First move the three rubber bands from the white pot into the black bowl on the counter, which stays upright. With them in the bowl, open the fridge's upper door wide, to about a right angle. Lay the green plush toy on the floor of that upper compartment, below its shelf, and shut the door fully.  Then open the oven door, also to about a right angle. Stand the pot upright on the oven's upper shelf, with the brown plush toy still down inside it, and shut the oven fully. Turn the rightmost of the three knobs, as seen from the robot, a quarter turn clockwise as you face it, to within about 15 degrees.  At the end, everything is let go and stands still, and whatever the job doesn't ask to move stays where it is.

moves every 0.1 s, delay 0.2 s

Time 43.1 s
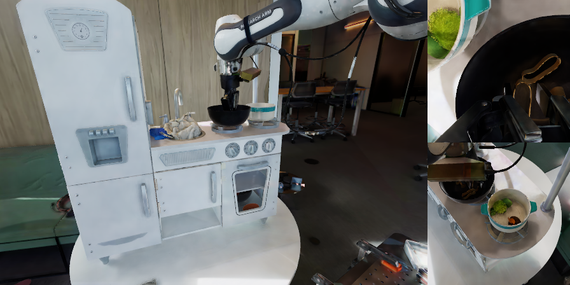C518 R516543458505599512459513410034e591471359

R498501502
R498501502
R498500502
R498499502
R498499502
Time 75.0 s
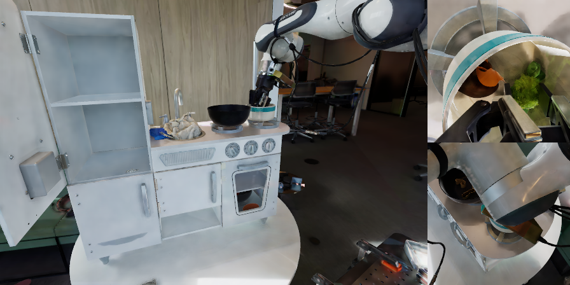C518 R542545472473595485431470434036e600476369

R509503503511501491500
R508503502508501494500
R505503501505501497500
R503502500503501499500
R502502500
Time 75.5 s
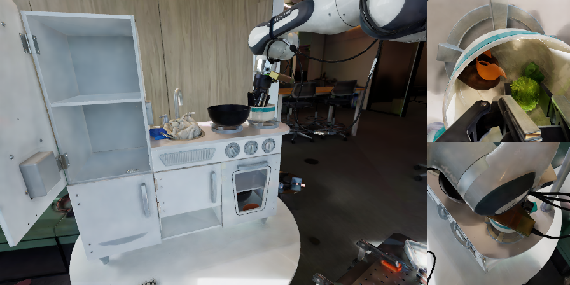C518 R543545473483599496429485431036e598473365

R501502500
hold
hold
hold
hold
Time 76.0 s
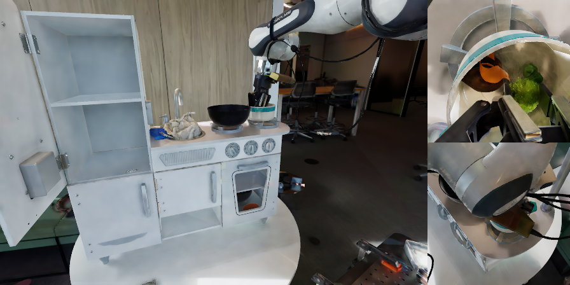C518 R544545474484599497429486431036e598472364

hold
hold
hold
R500500501500500500474
R500500501500500500474
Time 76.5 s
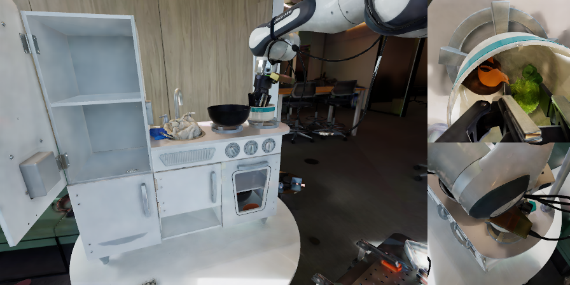C518 R544546473484599498428486432036e598471363

R500500501500500500477
R500500501500500500484
R500500501500500500484
R500500501500500500484
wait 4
R503478501
R507457502
R510437501
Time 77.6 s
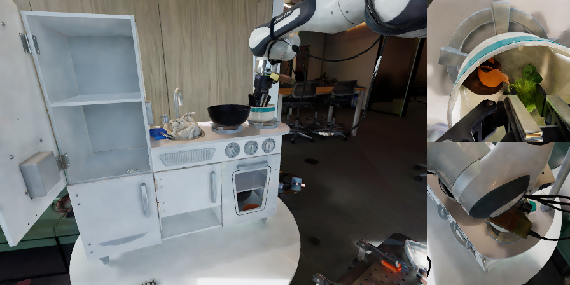C518 R544545473484599498428487432026e599471363

R513426500
R510445499
R506468500
R503490501
R502501501
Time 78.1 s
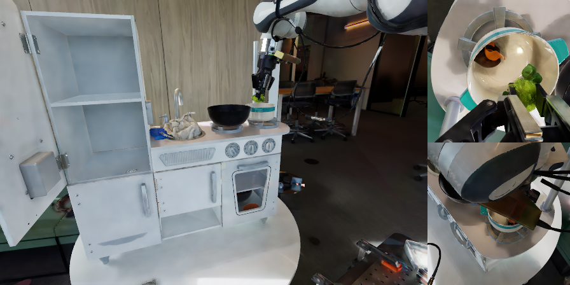C518 R547524474483599500428488432026e599471362

R501503501
R501502502
R501501502
R500499502
R499499501
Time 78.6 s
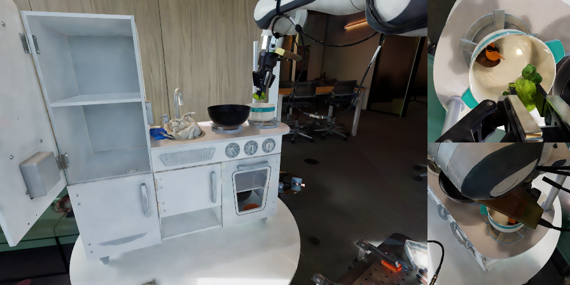C518 R548524474484599498428487432026e599471363

R498498500
R498499499
hold
hold
hold
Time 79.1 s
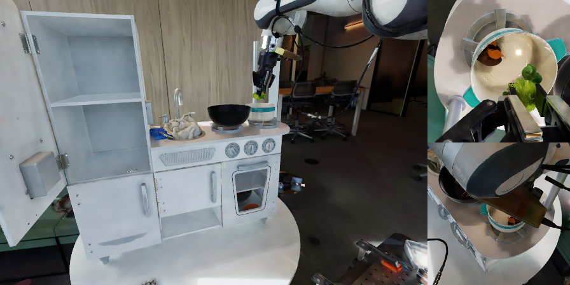C518 R548524474484599498428486432026e599472364

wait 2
R491495489502501502490
R482489478504502503490
R474484468507503504490
R478485468506503504490
R478485462507503504490
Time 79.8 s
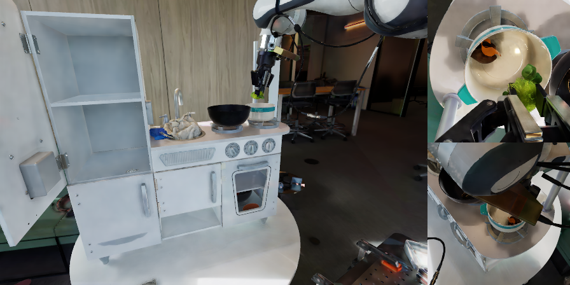C518 R543522472482598500428486432026e600470361

R478487461507503504490
R476489458508504504490
R481493464507504503490
R480496463507504504490
R479499463508504504490
